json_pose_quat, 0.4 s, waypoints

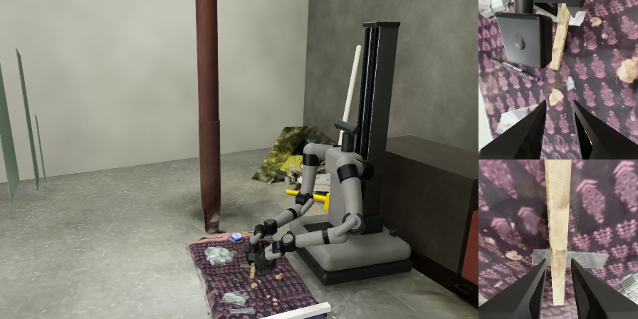R 453 -29 21, -1 -4 -100, 94 -35 1, 33. L 472 133 79, 17 -44 -88, -96 14 -25, 35. Camera 967 1696 1116, -24 -93 -29, -97 25 0
{"right": {"position": [0.453, -0.029, 0.021], "rotation": [0.015, 0.823, 0.568, -0.015], "gripper": 0.033}, "left": {"position": [0.472, 0.133, 0.079], "rotation": [0.078, 0.615, -0.750, 0.230], "gripper": 0.035}}

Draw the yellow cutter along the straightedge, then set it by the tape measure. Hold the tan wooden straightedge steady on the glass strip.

{"right": {"position": [0.448, -0.030, 0.046], "rotation": [0.011, 0.813, 0.582, -0.016], "gripper": 0.034}, "left": {"position": [0.472, 0.133, 0.080], "gripper": 0.036}}
